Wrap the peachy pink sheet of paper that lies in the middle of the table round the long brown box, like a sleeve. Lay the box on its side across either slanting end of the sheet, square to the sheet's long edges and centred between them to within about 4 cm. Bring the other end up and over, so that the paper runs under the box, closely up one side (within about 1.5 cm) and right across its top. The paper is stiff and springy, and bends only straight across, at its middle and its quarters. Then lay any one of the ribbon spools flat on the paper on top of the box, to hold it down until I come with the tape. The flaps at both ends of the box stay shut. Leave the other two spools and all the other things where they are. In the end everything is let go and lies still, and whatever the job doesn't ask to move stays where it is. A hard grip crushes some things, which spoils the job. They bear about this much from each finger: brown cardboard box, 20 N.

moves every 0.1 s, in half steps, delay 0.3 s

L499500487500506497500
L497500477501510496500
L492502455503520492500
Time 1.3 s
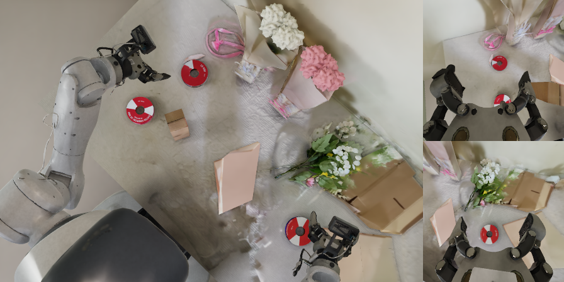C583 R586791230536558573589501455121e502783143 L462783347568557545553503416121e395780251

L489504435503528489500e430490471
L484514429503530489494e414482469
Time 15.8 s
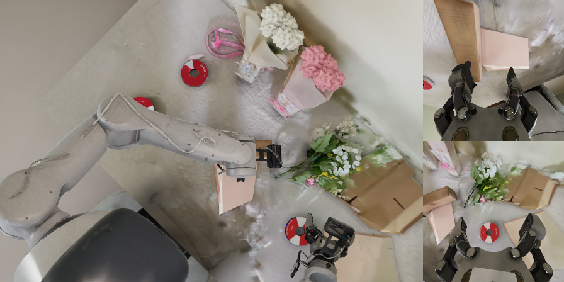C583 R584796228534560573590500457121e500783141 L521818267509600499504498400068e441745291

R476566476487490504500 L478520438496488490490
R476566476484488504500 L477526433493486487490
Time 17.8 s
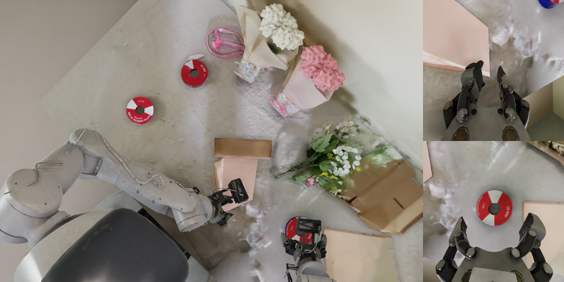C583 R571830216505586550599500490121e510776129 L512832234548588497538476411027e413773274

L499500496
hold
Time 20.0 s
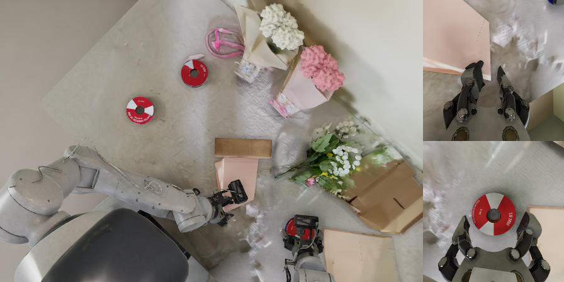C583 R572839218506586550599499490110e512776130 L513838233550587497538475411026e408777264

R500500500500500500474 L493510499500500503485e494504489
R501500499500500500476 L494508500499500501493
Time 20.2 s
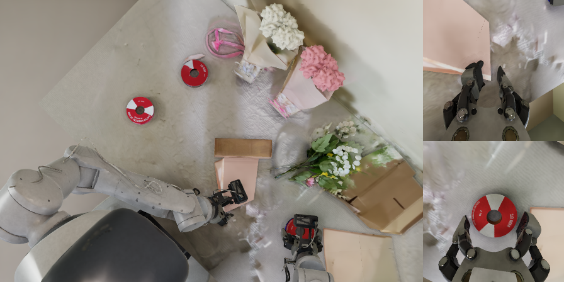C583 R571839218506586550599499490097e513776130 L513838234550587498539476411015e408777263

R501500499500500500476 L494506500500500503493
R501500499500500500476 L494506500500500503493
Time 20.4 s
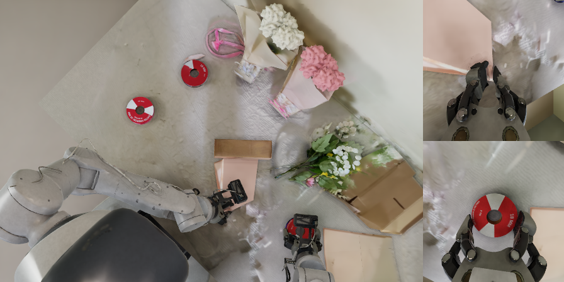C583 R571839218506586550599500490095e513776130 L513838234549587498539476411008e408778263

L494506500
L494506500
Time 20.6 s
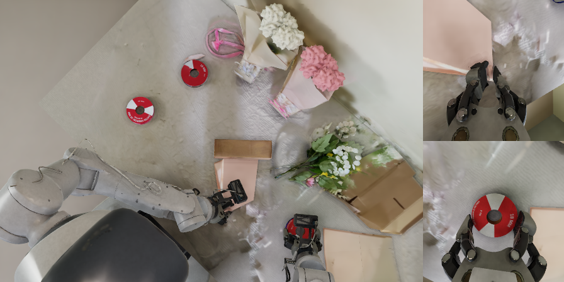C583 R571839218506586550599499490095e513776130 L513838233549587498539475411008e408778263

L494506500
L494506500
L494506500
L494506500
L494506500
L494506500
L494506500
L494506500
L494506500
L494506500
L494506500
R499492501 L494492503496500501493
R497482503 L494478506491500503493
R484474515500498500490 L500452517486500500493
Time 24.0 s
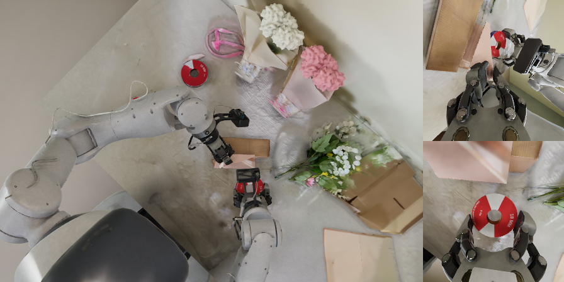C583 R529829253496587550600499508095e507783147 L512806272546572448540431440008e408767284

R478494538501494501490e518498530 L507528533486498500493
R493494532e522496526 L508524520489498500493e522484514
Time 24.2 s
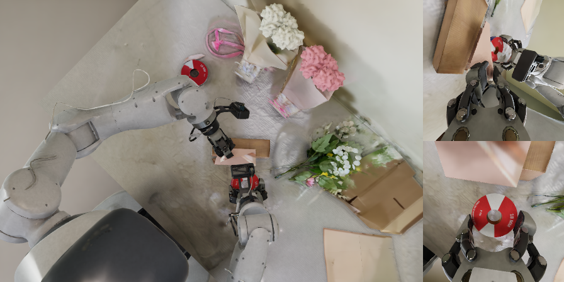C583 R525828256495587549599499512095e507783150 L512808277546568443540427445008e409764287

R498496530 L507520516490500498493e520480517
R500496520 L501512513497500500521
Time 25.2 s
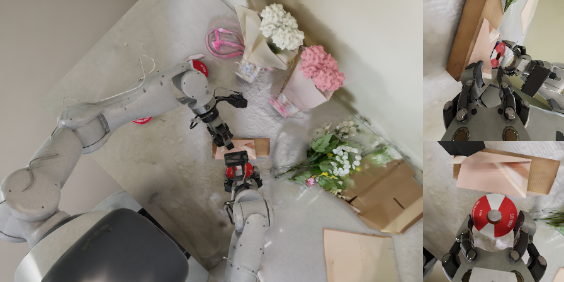C583 R522828264492587549599500516095e509783157 L512816284547561436541421455027e415761290

L485466542
Re517496497 L480456551
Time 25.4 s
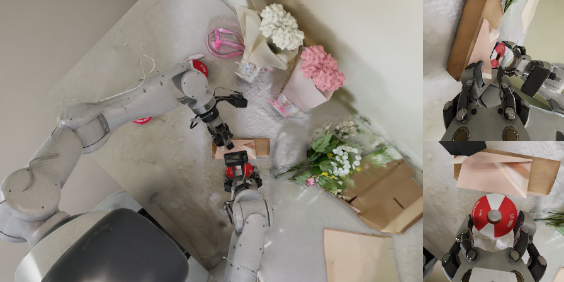C583 R522828264492587550599500516095e509783157 L513815284547561436541421454027e415761290

Re520494495 L481458549e484464535
L482454545e481460538
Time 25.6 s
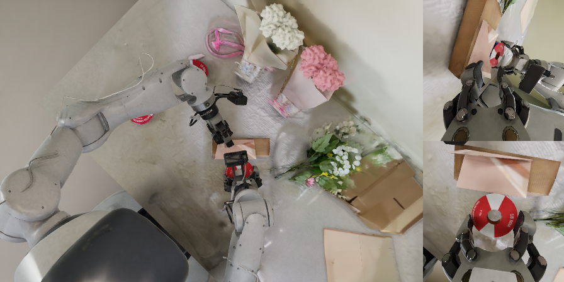C583 R522828265492587550599500516095e509783157 L512813286546561436541421454027e415760291

L475454546
L477448545
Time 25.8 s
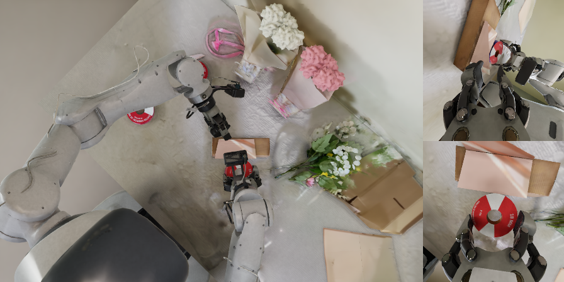C583 R522827265493586550599499516095e511783157 L510807292547560435540420455027e413756295

L487468527
Re520494495 L490470524e488468522
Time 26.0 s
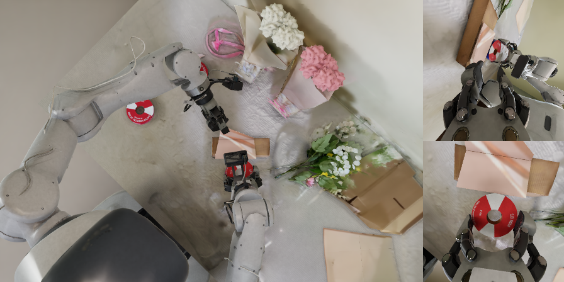C583 R522827265493586550599499516094e511783156 L507803297547561436541421454027e412753298

Re521494496 L486470522e486464525
L483470531
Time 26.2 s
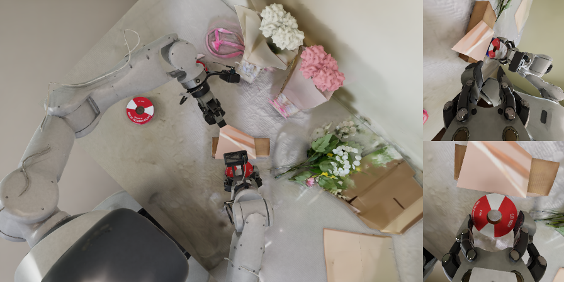C583 R522827265493586550599499516094e512783156 L506799300547561436541421454027e410750300

L487476521
L491480517
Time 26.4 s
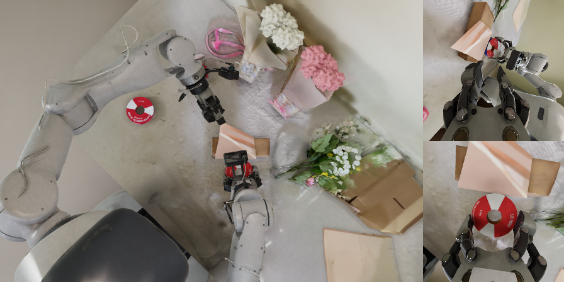C583 R522827265493586550599499516094e513782156 L505795302547561436541421455027e409748302

L494484514e493472515
L494486514e491470517
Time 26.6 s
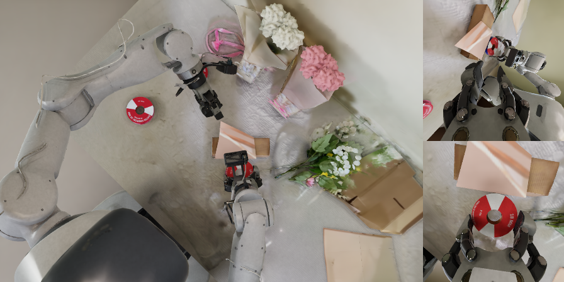C583 R522827265493586550599499516094e514782156 L503794304547561436541421454027e409746303

Re520494497 L491492514
Re521492496 L493492510
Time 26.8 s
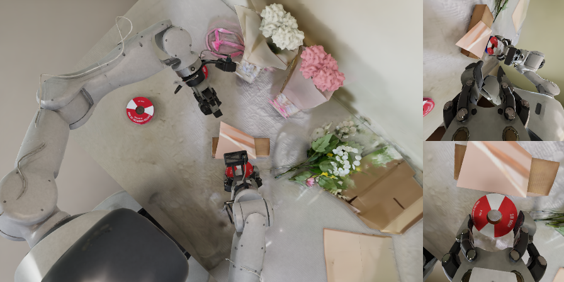C583 R522827265492586550599499516094e514782156 L503791305547560435540420455027e408744304

L493490510
L493490510e494476511
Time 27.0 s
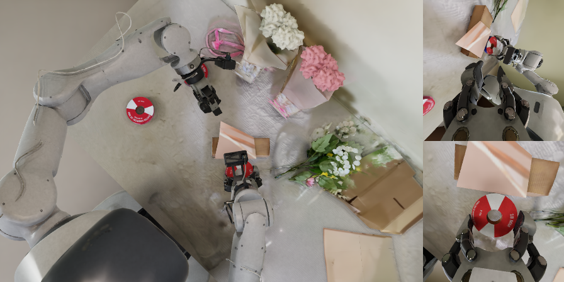C583 R521827265492586550599500516094e514782156 L502790306547561436540421454027e408742305

L497490508e496474513
L494500508
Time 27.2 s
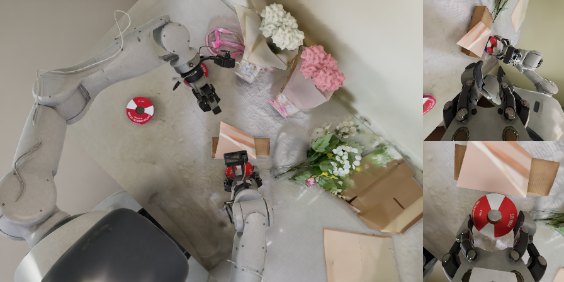C583 R522827265493586550599499516094e516781155 L502790307547561436541421454027e407741306

L497500503
L497500503
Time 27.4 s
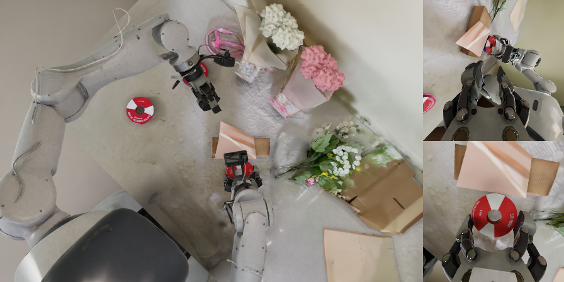C583 R522827265493586550599499516094e516781155 L502788308547561436540421455027e407739307

hold
hold
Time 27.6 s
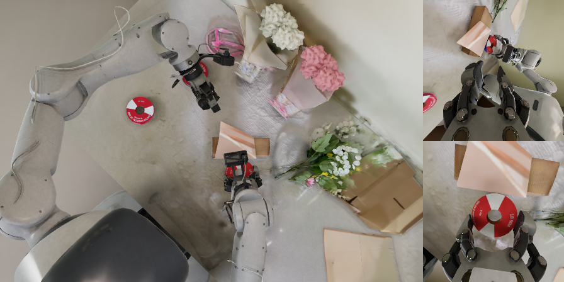C583 R522827265492586550599499516094e516781155 L501788308547561436541421454027e407738307

hold
R500496506
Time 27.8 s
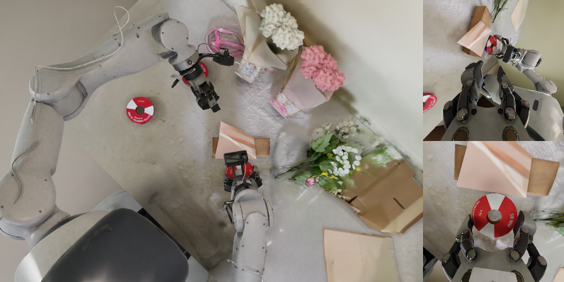C583 R522827265492586550599499516094e516781155 L501788308547561436541421454027e407738307

R500492511
R500478511
R500468508
R500462511e522492512
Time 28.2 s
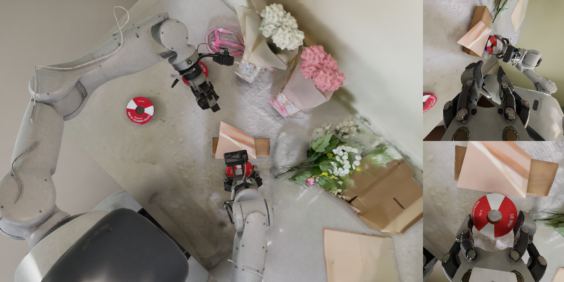C583 R522827266493586550599499516094e517781156 L501788308547561436541421454027e407738307

R503466514e525490514
R504480535
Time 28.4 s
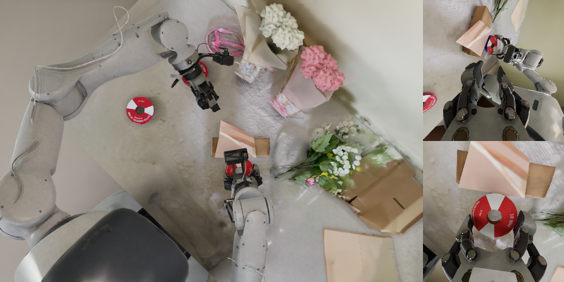C583 R522825266492587549599500516094e517781157 L501788308547561436541421454027e407738307

R499492557
R497496542
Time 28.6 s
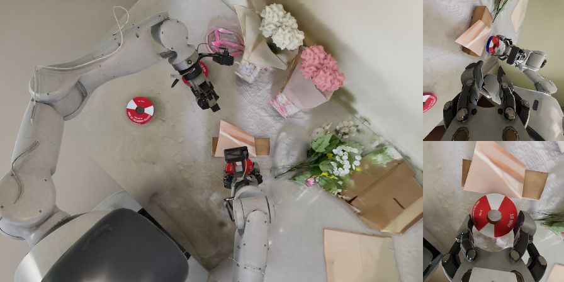C583 R521821267492586550599500516094e519780159 L501788308547561436541421454027e407738307

R497500537e515490533
R501506538e518488536
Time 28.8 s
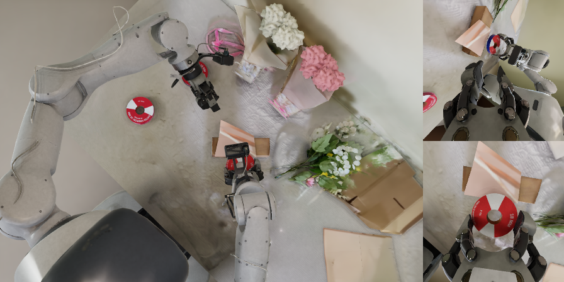C583 R522820271492586550599500516094e520779162 L501788308547561436541421454027e407738307

R502504537
R500502523
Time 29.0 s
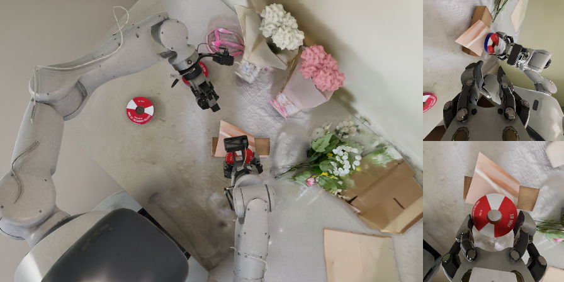C583 R521819275492586550599500516094e521779167 L501788308547561436541421454027e407738307

R498504518
R500506520
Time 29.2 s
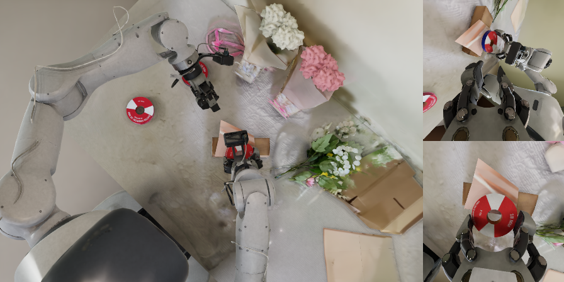C583 R522820280492586550599500516094e522778170 L501788308547561436541421454027e407738307

R500504520e513490519
R500504517e514490514
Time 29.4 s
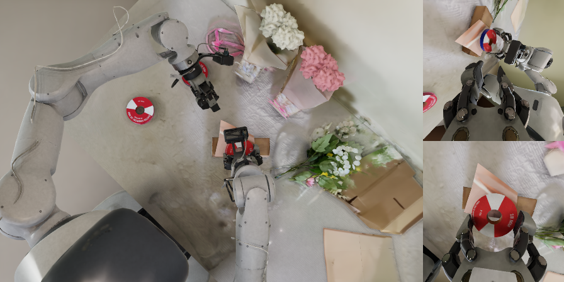C583 R521820281492586550599500516094e522777172 L501788308547561436541421454027e407738307

R503504509
R501506507
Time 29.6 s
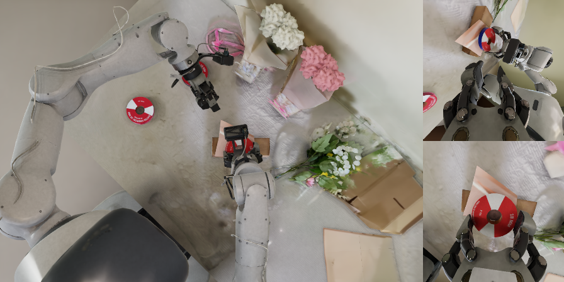C583 R521821284492586550599500516094e523777174 L501788308547561436541421454027e407738307

R498508510
R498510510
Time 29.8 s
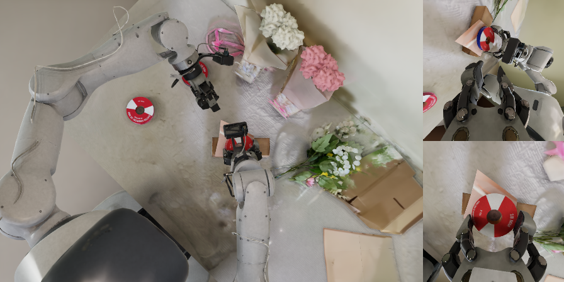C583 R522821285493586550599499516094e524776175 L501788308547561436541421454027e407738307

R499508507
R499504504e510494504
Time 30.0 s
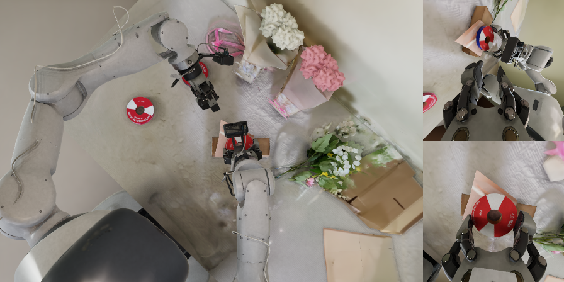C583 R521822285492586550599500516094e524776175 L501788308547561436541421454027e407738307

Re510494502
R504502499
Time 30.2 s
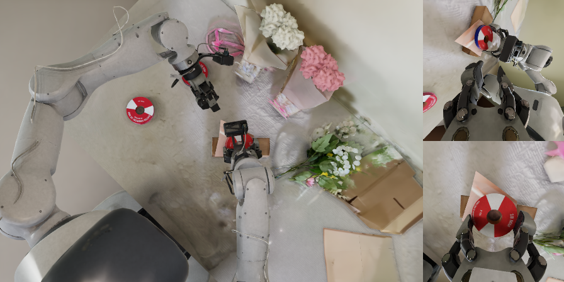C583 R521822286492586550599500516094e524776176 L501788308547561436541421454027e407738307

hold
hold
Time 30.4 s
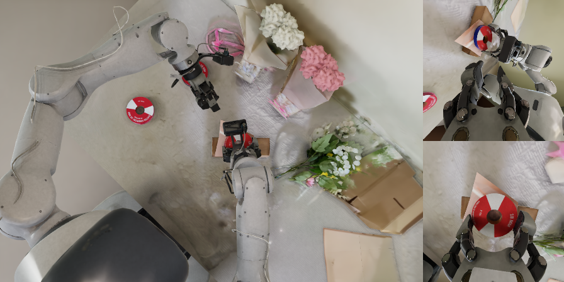C583 R521823287492586550599500516094e524775176 L501788308547561436541421454027e407738307

hold
hold
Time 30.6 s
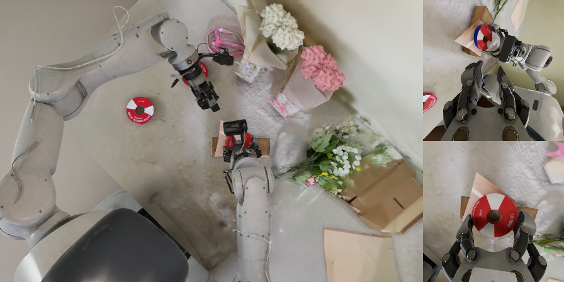C583 R521823287492586550599500516094e525775176 L501788308547561436541421454027e407738307

R500500500500500500519
R500500500500500500519
R500500500500500500515
hold
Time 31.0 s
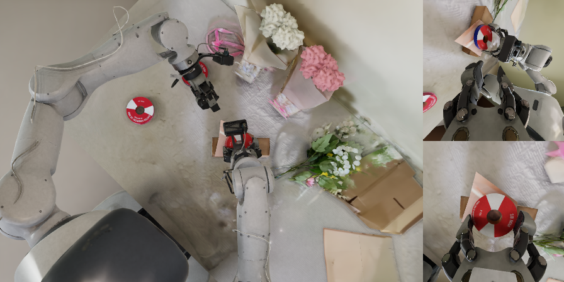C583 R521823287492586550599500516095e525775176 L501788308547561436541421454027e407738307

hold
hold
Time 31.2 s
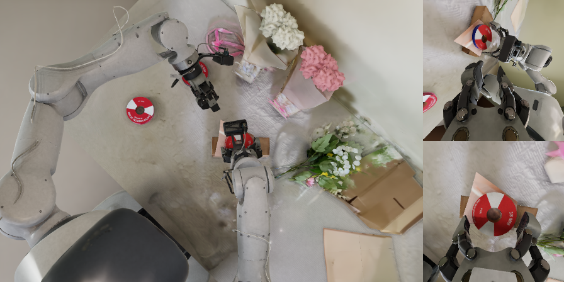C583 R521823287492586550599500516112e525775176 L501788308547561436541421454027e407738307

hold
R500490497
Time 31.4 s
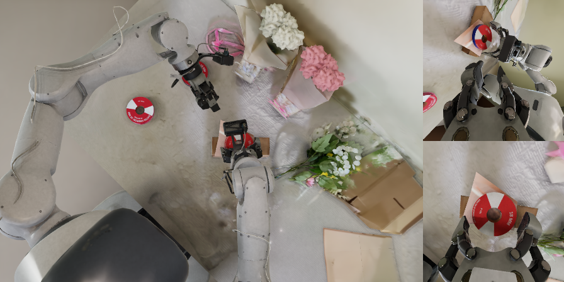C583 R521823287492586550599500516112e525775176 L501788308547561436541421454027e407738307

R500478494
R503454486
R506436477
R509428472
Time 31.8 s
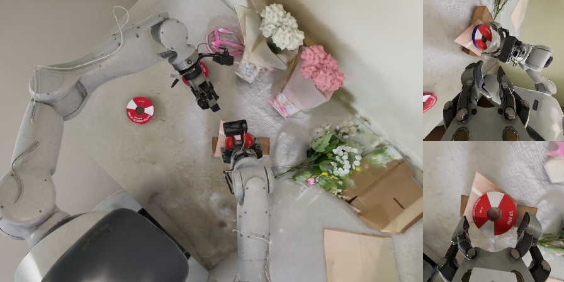C583 R521822286492587549599499516112e525775176 L501788308547561436541421454027e407738307

R507430468e540480478
R506448475e544476482
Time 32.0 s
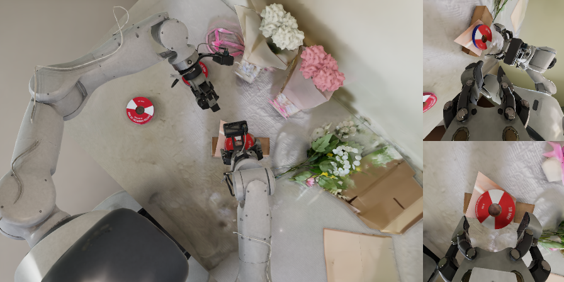C583 R521815283492587549599500516112e526775175 L501788308547561436541421454027e407738307

R509466483
R504486490
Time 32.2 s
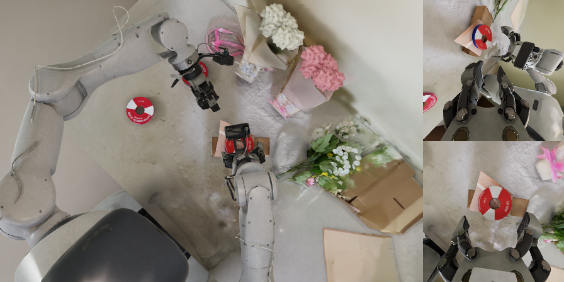C583 R522810281492587549599500516112e528774173 L501788308547561436541421454027e407738307

R500494497
hold
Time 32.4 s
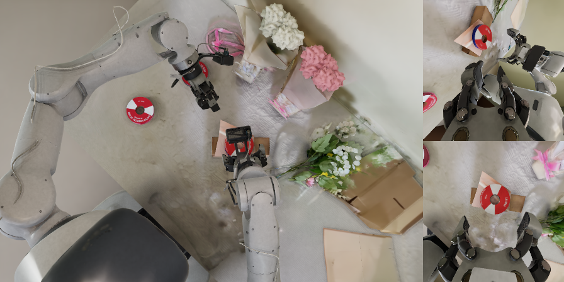C583 R523805278492586550599500516112e532772171 L501788308547561436541421454027e407738307

hold
hold
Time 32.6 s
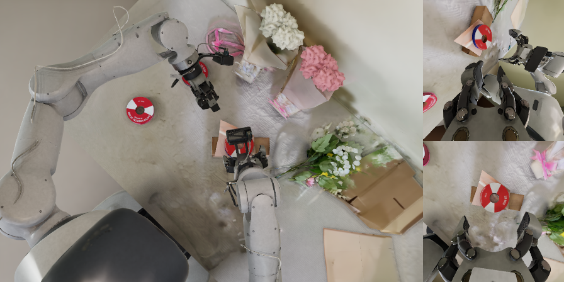C583 R523804278493586550599499516112e533771171 L501788308547561436541421454027e407738307

hold
hold
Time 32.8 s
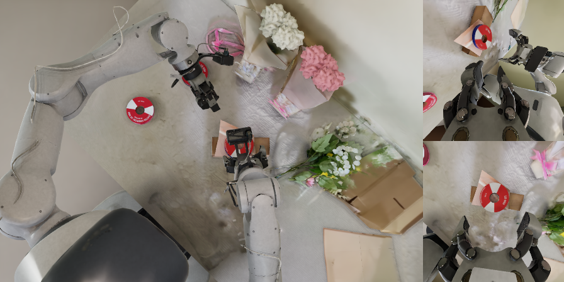C583 R523804278493586550599499516112e533771171 L501788308547561436541421454027e407738307

hold
hold
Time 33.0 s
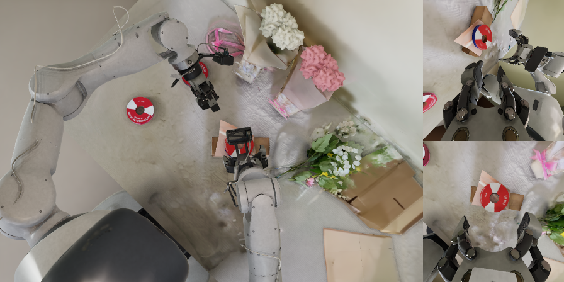C583 R523804278492586550599499516112e533771171 L501788308547561436541421454027e407738307

hold
hold
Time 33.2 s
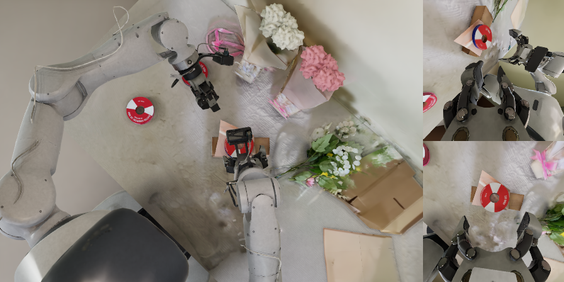C583 R523804278492586550599500516112e533771171 L501788308547561436541421454027e407738307

hold
hold
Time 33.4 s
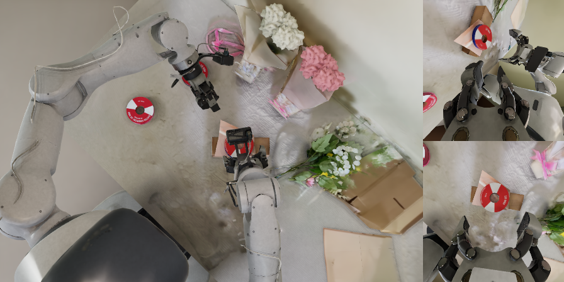C583 R523804278492586550599500516112e533771171 L501788308547561436541421454027e407738307

hold
hold
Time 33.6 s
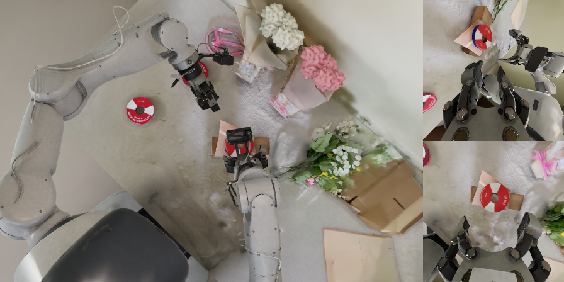C583 R523804278492586550599500516112e533771171 L501788308547561436541421454027e407738307

done
